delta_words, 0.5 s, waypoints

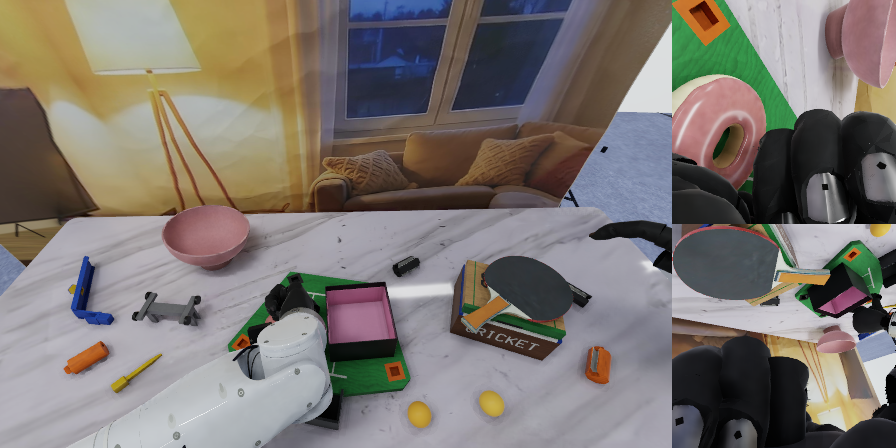R 405 342 239, -49 87 -9, 17 0 -98, 94, tips -97 -72 184, -93 -206 198, -50 -116 104, -25 -109 113, -14 -106 107. L -129 557 314, -62 76 19, 29 -1 96, 95, tips -61 82 210, -48 201 215, -23 116 122, -2 110 119, 11 106 111. Camera 619, -1 69 72, 100 2 0

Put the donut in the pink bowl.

L down 12 near 2 tipaway 0
